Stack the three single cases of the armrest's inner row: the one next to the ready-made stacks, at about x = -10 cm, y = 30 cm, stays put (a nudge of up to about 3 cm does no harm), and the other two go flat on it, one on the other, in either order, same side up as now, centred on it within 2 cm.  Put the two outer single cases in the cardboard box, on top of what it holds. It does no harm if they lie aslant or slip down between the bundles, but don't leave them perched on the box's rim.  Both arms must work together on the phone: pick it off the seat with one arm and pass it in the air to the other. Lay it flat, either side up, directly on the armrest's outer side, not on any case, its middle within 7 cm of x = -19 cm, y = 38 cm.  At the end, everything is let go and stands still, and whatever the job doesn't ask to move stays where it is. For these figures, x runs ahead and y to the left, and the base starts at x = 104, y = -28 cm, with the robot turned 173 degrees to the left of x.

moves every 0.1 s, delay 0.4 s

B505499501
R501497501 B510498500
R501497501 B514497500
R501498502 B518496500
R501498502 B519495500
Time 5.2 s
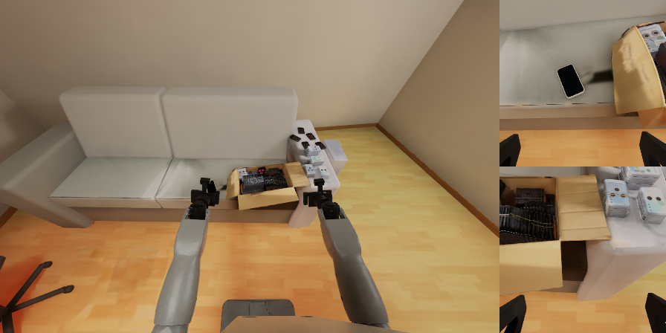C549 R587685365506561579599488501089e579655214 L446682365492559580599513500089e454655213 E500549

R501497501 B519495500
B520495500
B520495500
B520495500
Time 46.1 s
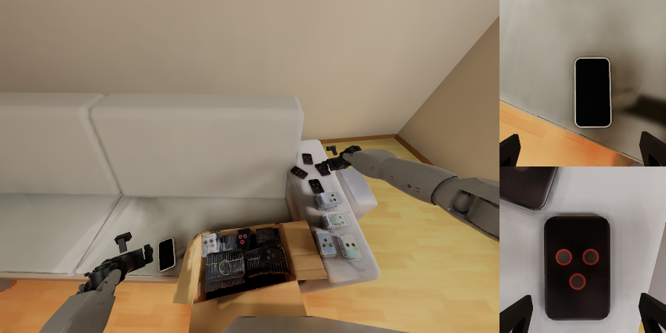C549 R610678398491591539597499525080e637586279 L382688288482587547593500536089e400621156 E500549

R497495502
R497495502
R498496502
R499496502
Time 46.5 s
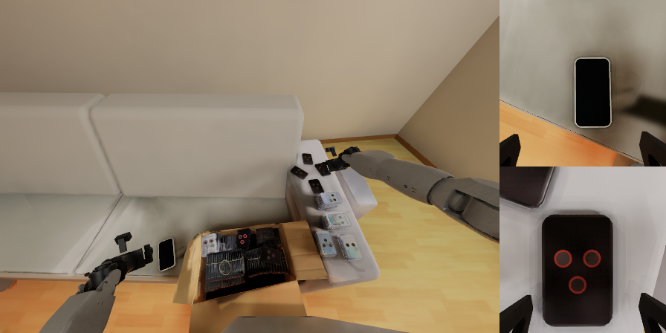C549 R610680398491592539597499525080e635586279 L382688288482587547593500536089e400621156 E500549

R499497501
R499498500
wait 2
R498500502
R496500504
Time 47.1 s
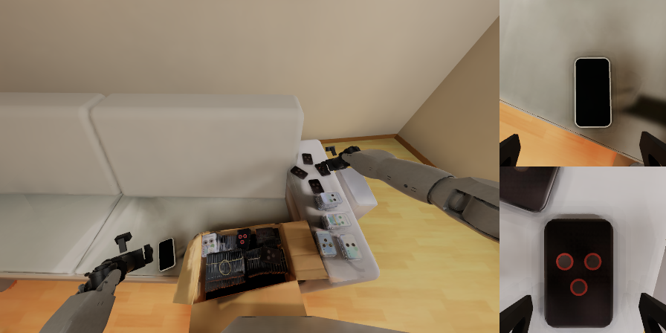C549 R610679399490591540597500525080e635586280 L382688288482587547593500536089e400621156 E500549

R495500504
R494500505
R496501505
R498501504
R496501504500501499500
R496501505
R496502504
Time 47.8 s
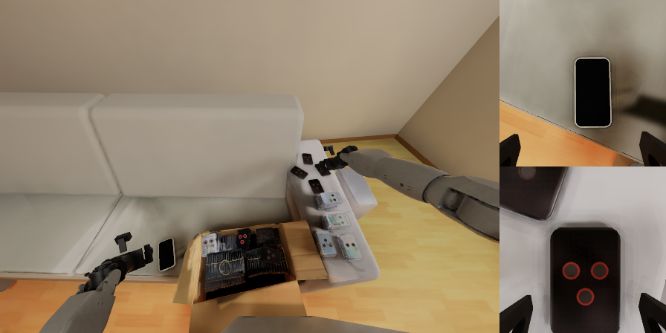C549 R608680400490591540597500525080e633587281 L382688288482587547593500536089e400621156 E500549

R496503502
R498505501
R499504501
R500505500
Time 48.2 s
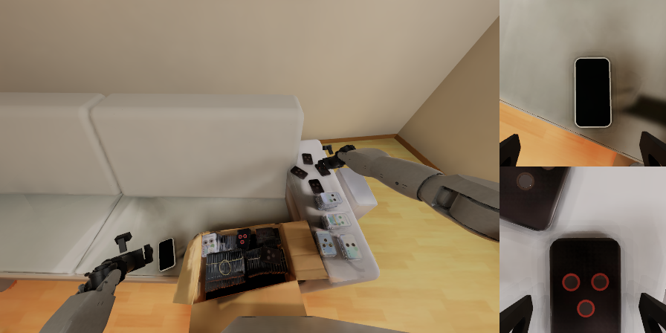C549 R607680402491591540597499524080e631588283 L382688288482587547593500536089e400621156 E500549

R500507499
R500506499
R500506498
R500506498
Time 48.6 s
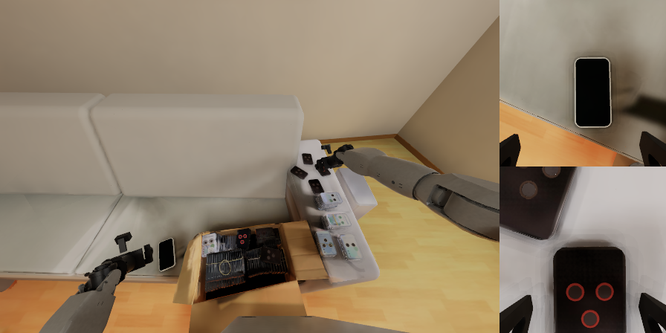C549 R606681404491591540597499524080e629588284 L382688288482587547593500536089e400621156 E500549

R501507498
R501508498
R500508498
R500507498e497507498
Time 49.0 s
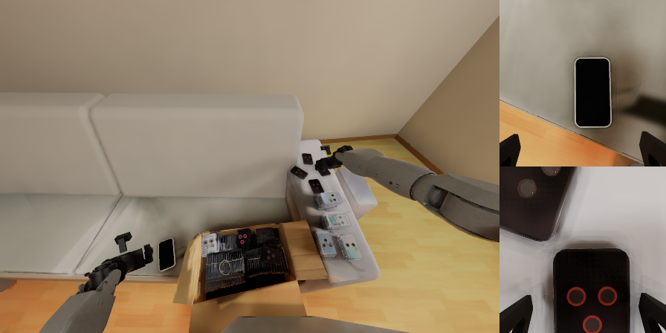C549 R606683404490591540597500524080e628589284 L382688288482587547593500536089e400621156 E500549

R500507498e497507498
R500511496
R500511496
R500500500500500500500
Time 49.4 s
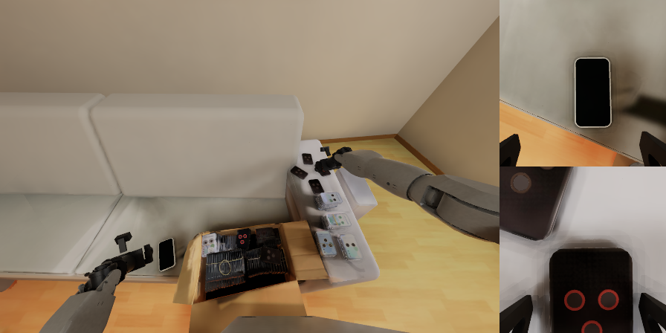C549 R606685404491591541597499524080e627590284 L382688288482587547593500536089e400621156 E500549

hold
hold
R501501498
R501501499500500500460
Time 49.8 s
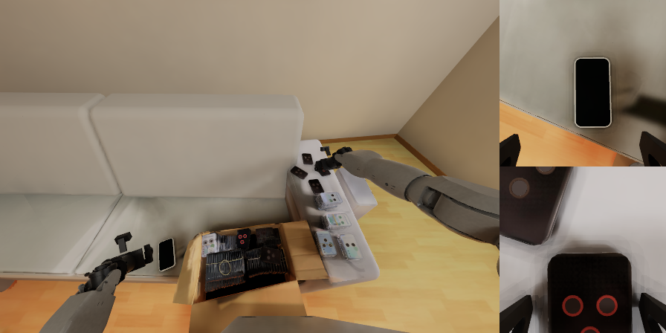C549 R606685405489591541597501524080e626592284 L382688288482587547593500536089e400621156 E500549

R502501499500500500460
R502501498499500500460
R502500498499500500468
R502500498499500500468
R501500499500500500468
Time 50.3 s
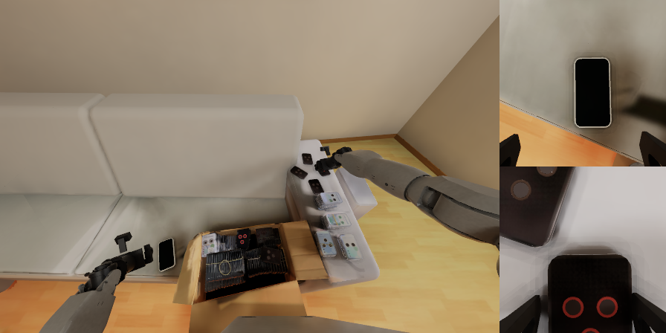C549 R606685405489590542597501524063e626592284 L382688288482587547593500536089e400621156 E500549

R501490499
R501481498
R501469500
R503461503
R503467506
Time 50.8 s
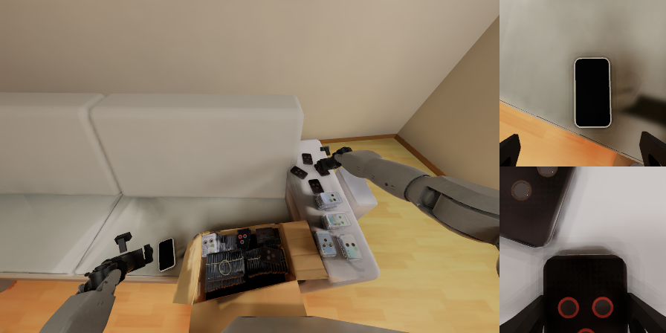C549 R606685405489590542597501524059e627592284 L382688288482587547593500536089e400621156 E500549

R501480505
R500492502
R499498499
R498497500
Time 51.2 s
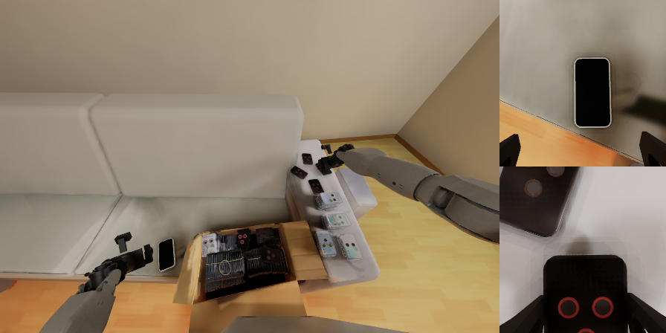C549 R606678404490591541597500525059e630589283 L382688288482587547593500536089e400621156 E500549

R498495501
R499495501
R499497501
R499498501
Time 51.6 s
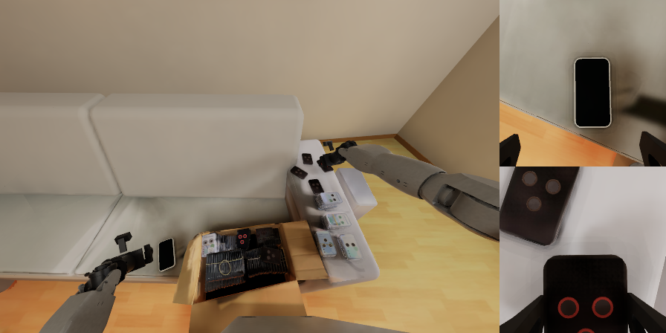C549 R607675405490590542597500524059e631587283 L382688288482587547593500536089e400621156 E500549

R500498500
R500498500
hold
hold
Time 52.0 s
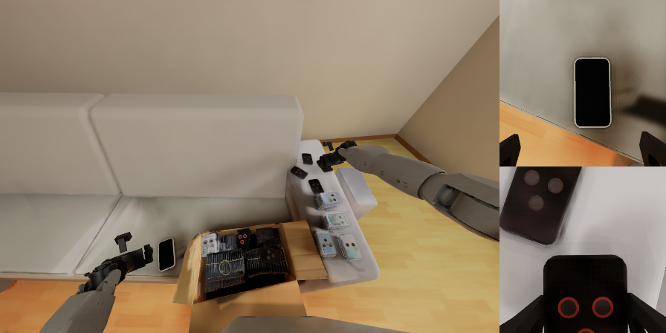C549 R606675405489590541597500524059e632587282 L382688288482587547593500536089e400621156 E500549

hold
R501498500
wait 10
R492491491
R485484482500498500490
R473473467500496501490
R471467457500495500490
R465469449500492500490e533477475
R464478447500489500490e527477478
R461487447500486500490
R459488450501484500490
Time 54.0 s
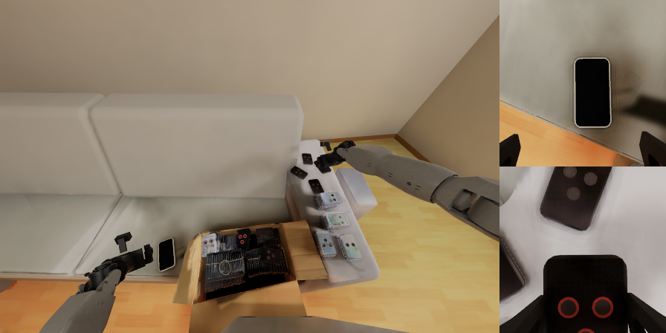C549 R597668397488590541596500527059e638585277 L382688288482587547593500536089e400621156 E500549

R458494448501483500490
R457498446500482500490
R458499446500483500490
R457499446501483500490
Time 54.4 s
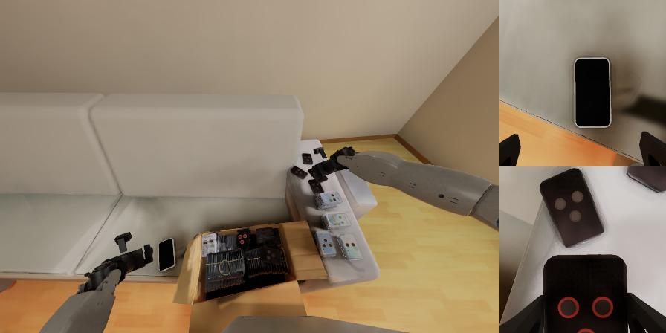C549 R582662375482591537590501543059e648579269 L382688288482587547593500536089e400621156 E500549

R456499445500482500490
R456499446500482501490
R456500446500483501490e499508496
R456499446500483500490e497511498
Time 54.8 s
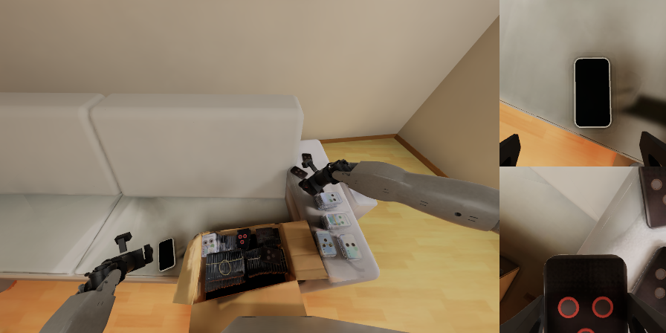C549 R565661355474591532577500564059e651578265 L382688288482587547593500536089e400621156 E500549

R455501443499482500490
R453502441499481500490
R451500444500482501490
R452500445500482501490
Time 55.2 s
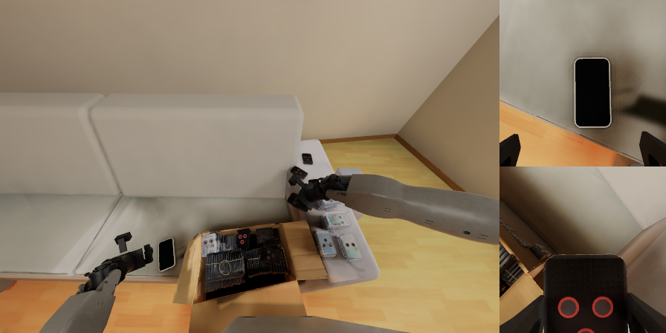C549 R548661334467591526560499580059e652579263 L382688288482587547593500536089e400621156 E500549

R454511447500483500490e480524511
R456522448500484500490e476531509
R463541453499487501490
R470553459498490500490
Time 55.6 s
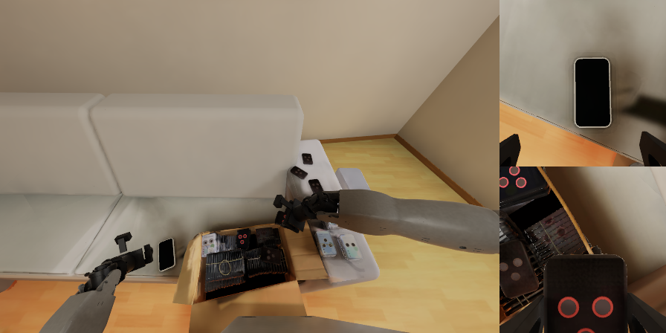C549 R531663313462591516539500592059e648584266 L382688288482587547593500536089e400621156 E500549

R481550477499495500490
R486541488e485533489
R491526495e491528484
R494520495500500501490e495523483
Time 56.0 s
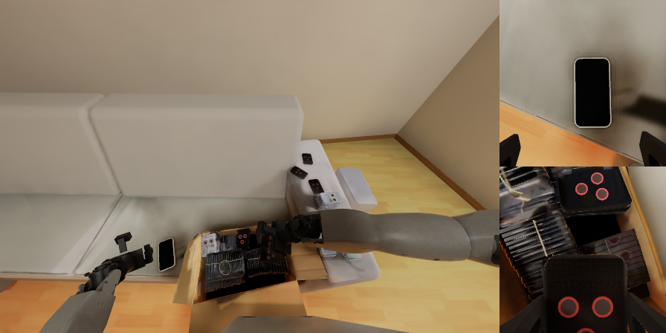C549 R516674294460591508519500598059e640594269 L382688288482587547593500536089e400621156 E500549

R499515490
R499505492
R498498500
R497495504
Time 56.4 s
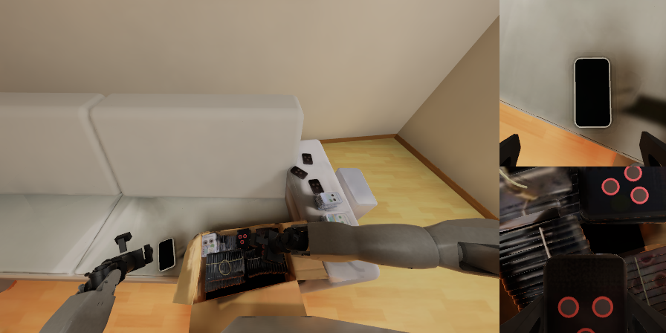C549 R511687292459591509516498599059e635603268 L382688288482587547593500536089e400621156 E500549

R498497502
R498497501
R498497500
R499497501
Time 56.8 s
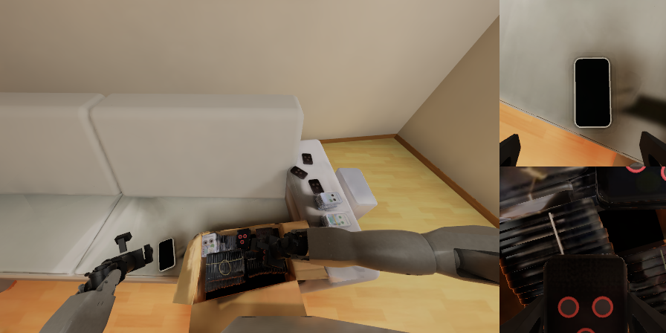C549 R512691288460591506516501599059e635606265 L382688288482587547593500536089e400621156 E500549

R499498500
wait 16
R500501500
R500504500
R500505500
R500506500e499509491
R500507499e499511488
R501509495
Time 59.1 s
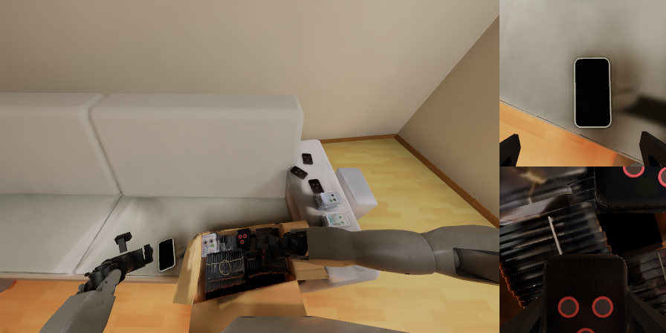C549 R512691289460591506516500599059e634607265 L382688288482587547593500536089e400621156 E500549

R503510492
R500500500500500500490
hold
hold
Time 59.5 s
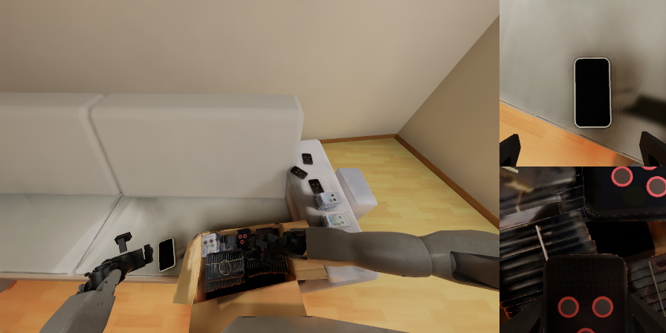C549 R510692290458590508516499599059e634609263 L382688288482587547593500536089e400621156 E500549

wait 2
R501501499500500500517
R501501499500500500517
R501501499500500500516
R500498499
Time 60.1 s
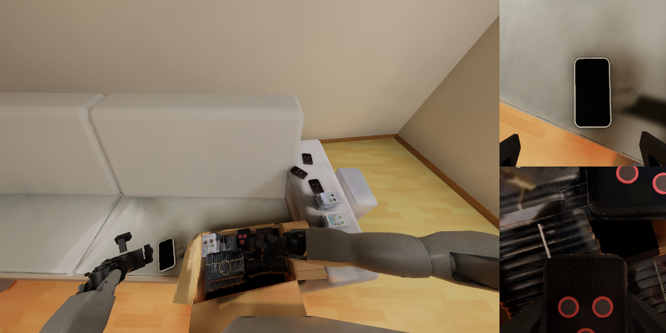C549 R510693290458590508516499599059e634610263 L382688288482587547593500536089e400621156 E500549

R499496501
R500497501
R500497501
R501484503
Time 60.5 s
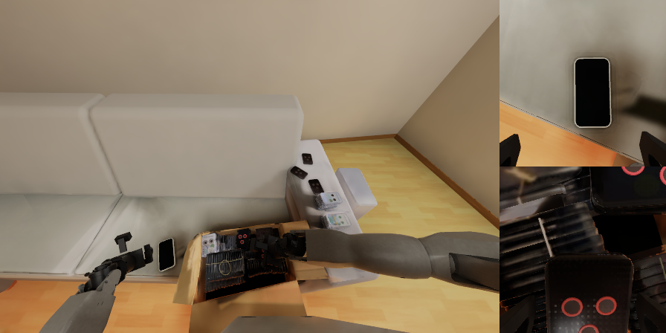C549 R511694289459591507516499599075e634610262 L382688288482587547593500536089e400621156 E500549

R503472505
R506450511500502500500
R510437518
R516435526501504499500
R521441533501505499500
R529460544500507499506e518462508
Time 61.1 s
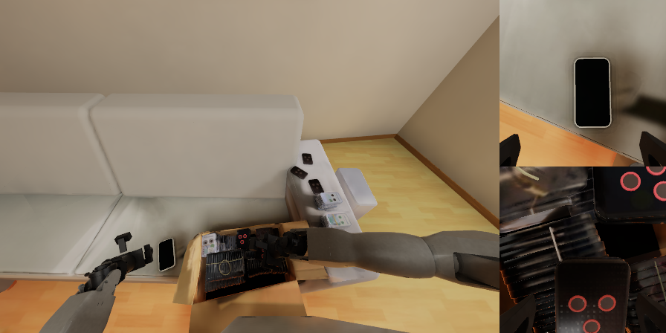C549 R510688289458590507516500599075e635608263 L382688288482587547593500536089e400621156 E500549

R535476554500509499506e517461508
R540488564501511499500
R541492569502512499500
R539496565501512499500
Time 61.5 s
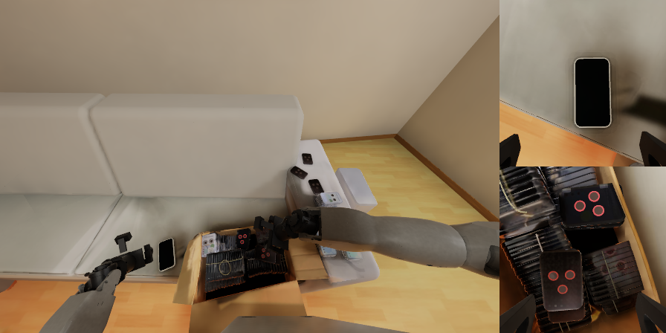C549 R515664300458590509521500598076e641598265 L382688288482587547593500536089e400621156 E500549

R537498560500511499500e503480508
R536499559500511500500e501480510
R537494564501511500500
R537492568501511500500
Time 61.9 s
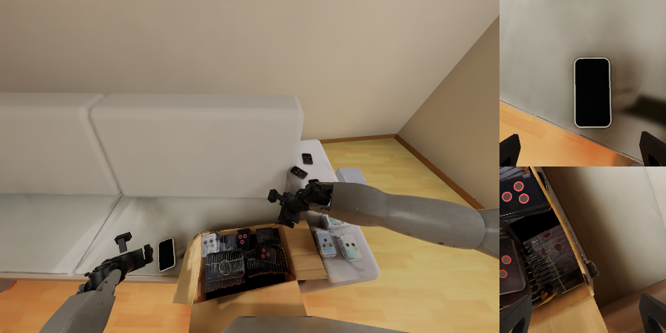C549 R529660323460591515535499594080e645588267 L382688288482587547593500536089e400621156 E500549

R535495564500511499500
R533497561500511500500
R530497559500510500500
R531501559500510500500
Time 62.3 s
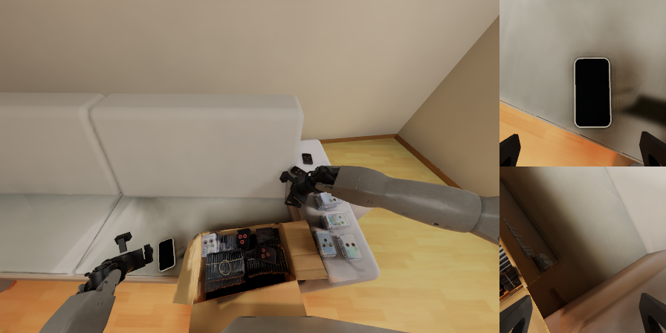C549 R544661345463591520548500588080e645583270 L382688288482587547593500536089e400621156 E500549

R532504561501510500500
R528517555501508500500
R524529548500506500500e472508523
R516534535499504500500
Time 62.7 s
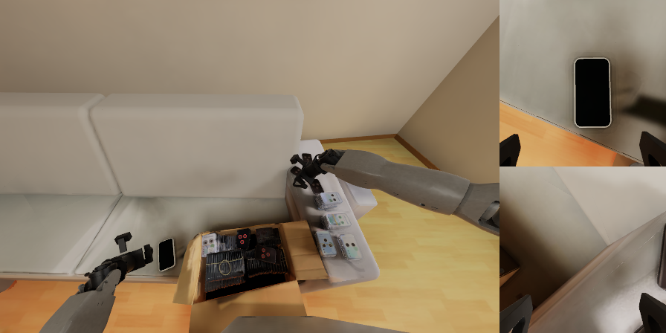C549 R558662369468591524561501579080e642582275 L382688288482587547593500536089e400621156 E500549

R510535524
R504524514
R501515509
R500506504
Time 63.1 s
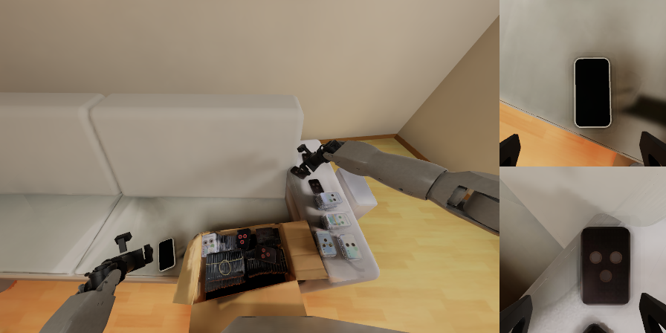C549 R571669390470591529569500572080e634584282 L382688288482587547593500536089e400621156 E500549

R499501502e497505499
Re499504497
R499501498
R500502497
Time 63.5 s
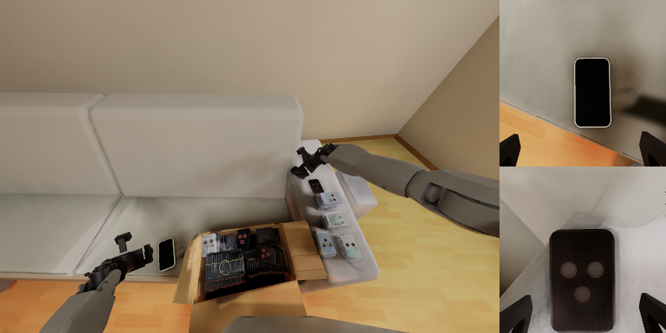C549 R573678396470591528570501572080e627587287 L382688288482587547593500536089e400621156 E500549

R499501498
hold
hold
hold
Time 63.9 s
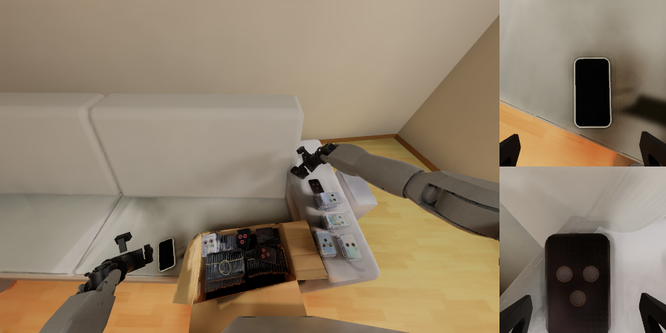C549 R573678396470591529570500572080e626589286 L382688288482587547593500536089e400621156 E500549

hold
hold
hold
R500498500
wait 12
R499500501
R496502501
R494503501
R492503500
R493503501
R494502502
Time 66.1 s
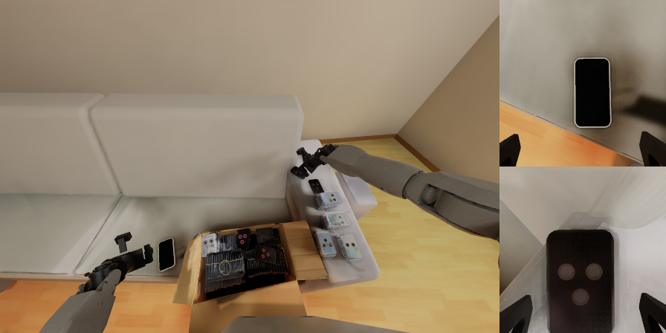C549 R573679396470591528570500572080e626589286 L382688288482587547593500536089e400621156 E500549

R496504502501499500500
R496505501
R496504500
R498504500
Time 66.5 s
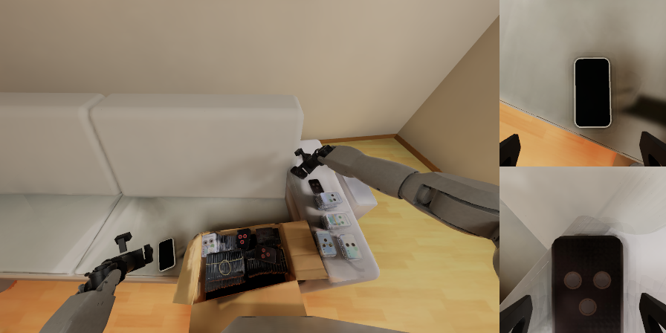C549 R571681396470591528569501572080e624590287 L382688288482587547593500536089e400621156 E500549

R498505501
R499504501e495506499
R499504500e496507498
R499506499
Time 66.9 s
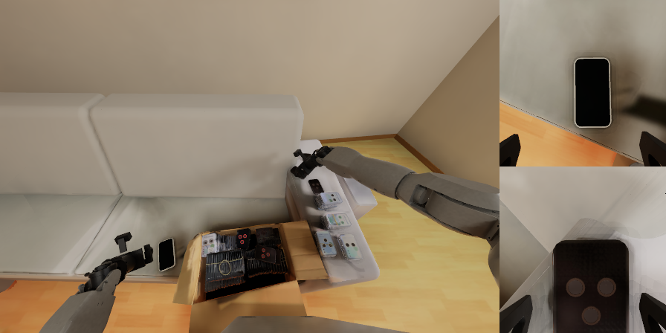C549 R569682396470591528569501572080e623591287 L382688288482587547593500536089e400621156 E500549

R500507499
R499506499
R498506500
R500500500
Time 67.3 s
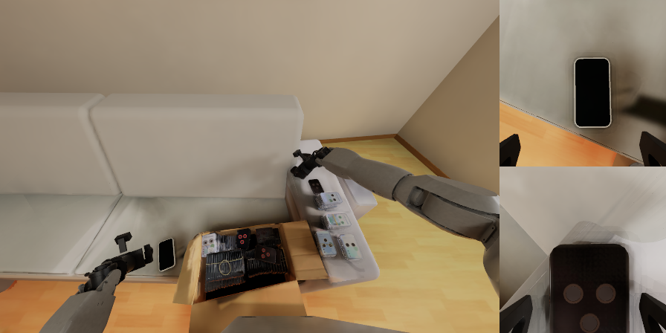C549 R569684397470591529569500572080e622593287 L382688288482587547593500536089e400621156 E500549

R500500500500500500500
R501500499
hold
R500500500500500500460
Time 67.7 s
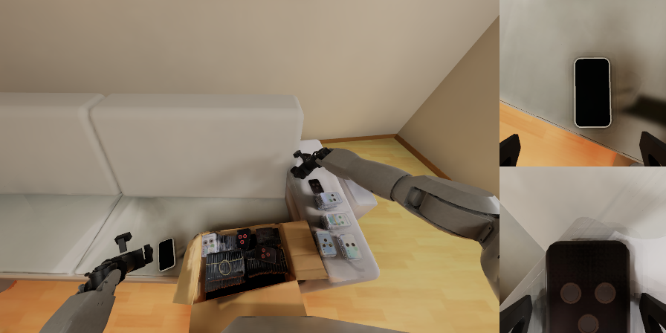C549 R570685397469591528570501572080e621594287 L382688288482587547593500536089e400621156 E500549

R501500500500500499460
R501500500500500499460
R501499500501500499468
R501499500501500500468
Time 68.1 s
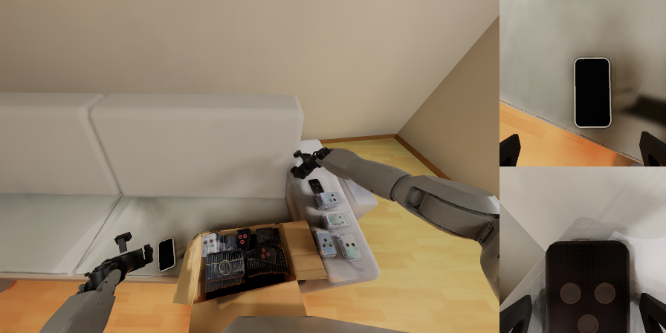C549 R570685397469591528570502572074e621594287 L382688288482587547593500536089e400621156 E500549

R502500500500500499468
R501493500
R500485499
R501475500
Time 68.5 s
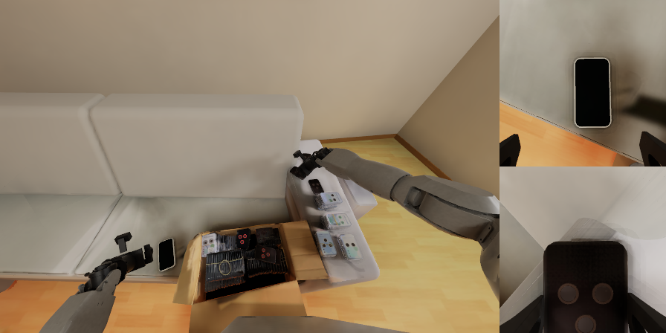C549 R570685397469591528570502572059e621594287 L382688288482587547593500536089e400621156 E500549

R501468502
R504474504
R503484505
R501493502
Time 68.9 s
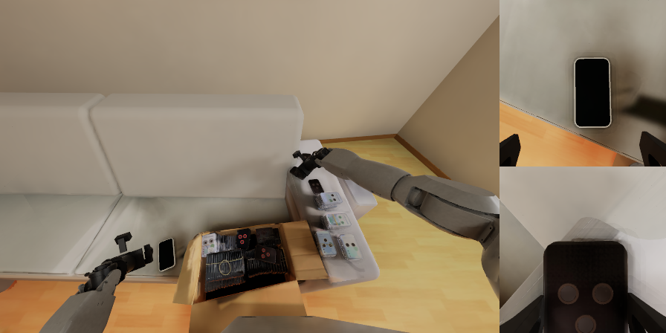C549 R569684396470591527569501572059e622593287 L382688288482587547593500536089e400621156 E500549

R499496499
R500497499
R499496500
R500496501
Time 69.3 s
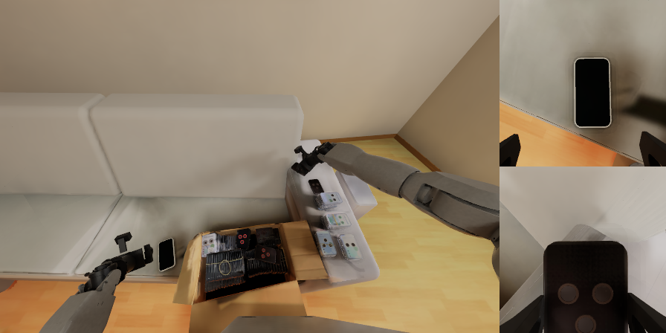C549 R570677397470591529569500572059e624590287 L382688288482587547593500536089e400621156 E500549

R500497500
R500497500
R500498500
R501498500
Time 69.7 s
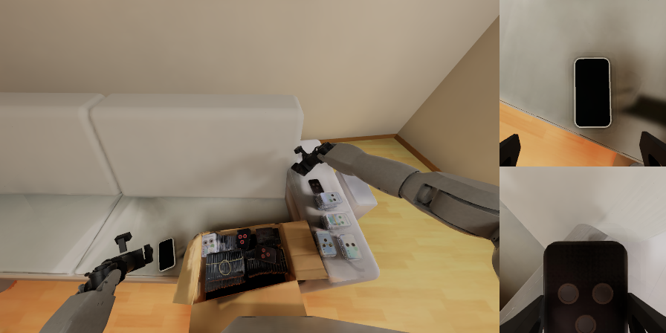C549 R570677397470591528569500572059e624590287 L382688288482587547593500536089e400621156 E500549

hold
hold
hold
hold
R499498500
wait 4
R505499494500506500490
R510499488501511500490
R519501476500518500490
R528505467499524500490
R530509460498526500490
R530510458498527500490e529507463
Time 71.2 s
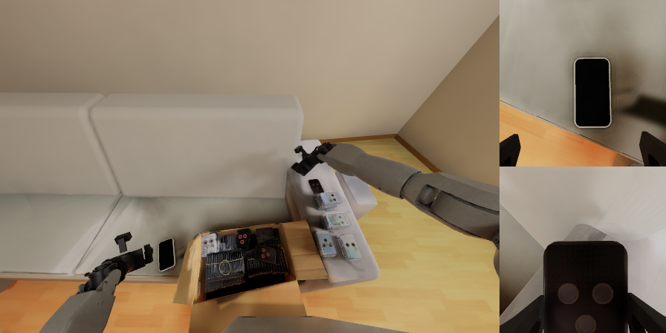C549 R570676396471591531573500569059e626591285 L382688288482587547593500536089e400621156 E500549

R527511457498527500490e526502466
R528508460499528500490
R522509474501520500490
R514519480500511500490
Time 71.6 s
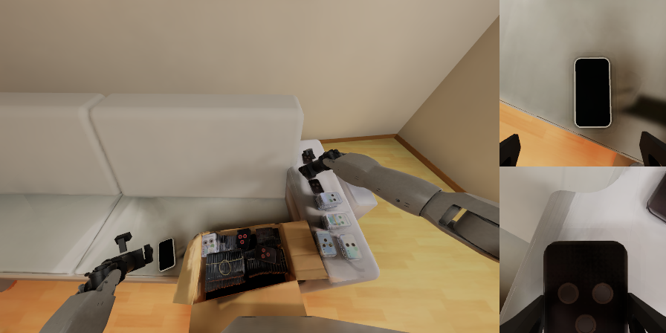C549 R579675387482590539591500542059e635596273 L382688288482587547593500536089e400621156 E500549

R506520488499504499490e503497497
R499511495e501494503
R500499502
R500498501
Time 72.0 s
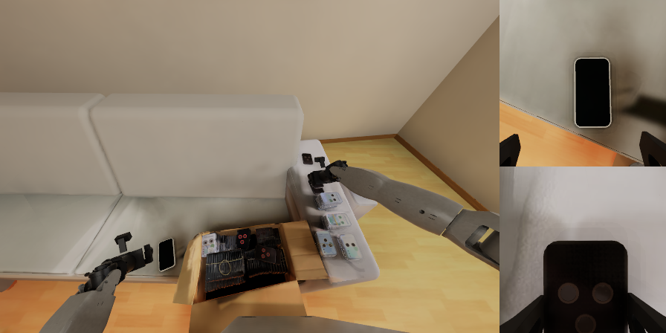C549 R588678375495590543599500513059e643598263 L382688288482587547593500536089e400621156 E500549

hold
hold
R500499500500500500517
R500499500500500500517
